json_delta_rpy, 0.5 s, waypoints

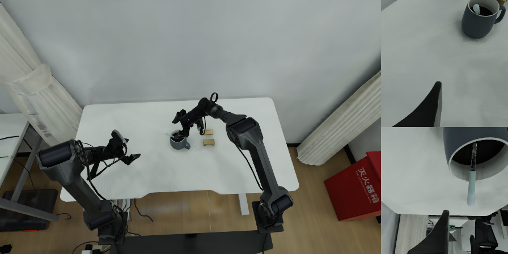R 412 48 159, -4 66 -75, -100 -7 -1, 84. L 317 258 166, 45 -60 -66, -80 -60 1, 99. Camera -144 -4 1079, 52 -2 -85, -6 -100 -1

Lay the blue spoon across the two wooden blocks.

{"right": {"position": {"x": -4.1, "y": -0.1, "z": -2.2}, "rotation": {"roll": 0.1, "pitch": 1.2, "yaw": 0.3}, "grip": 0.85}, "left": {"position": {"x": 0.1, "y": 0.0, "z": -0.1}, "rotation": {"roll": -0.1, "pitch": 0.0, "yaw": 0.1}, "grip": 1.00}}
